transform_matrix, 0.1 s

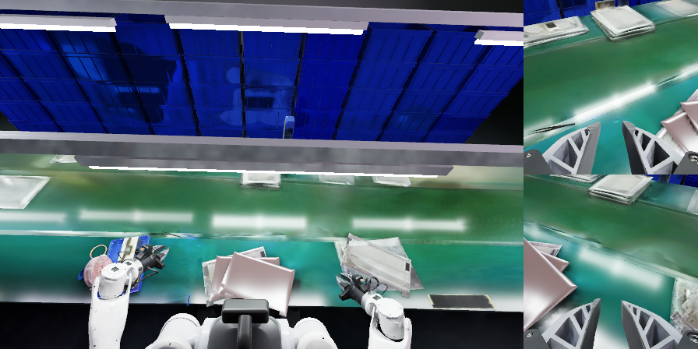R 254 -392 263, 71 34 -61, 44 -90 1, 18. L 359 397 276, 74 -34 -58, -44 -90 -3, 20. Camera -70 -26 1259, 68 -1 -73, 1 -100 3
right matrix: 0.545 0.438 0.715 0.254 0.276 -0.899 0.341 -0.392 0.792 0.011 -0.610 0.263; gripper: 0.018
left matrix: 0.506 -0.441 0.742 0.359 -0.277 -0.897 -0.344 0.397 0.817 -0.032 -0.576 0.276; gripper: 0.020

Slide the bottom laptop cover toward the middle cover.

right matrix: 0.549 0.466 0.694 0.254 0.306 -0.885 0.351 -0.386 0.778 0.020 -0.628 0.254; gripper: 0.000
left matrix: 0.506 -0.476 0.720 0.359 -0.312 -0.879 -0.362 0.390 0.804 -0.042 -0.593 0.266; gripper: 0.000
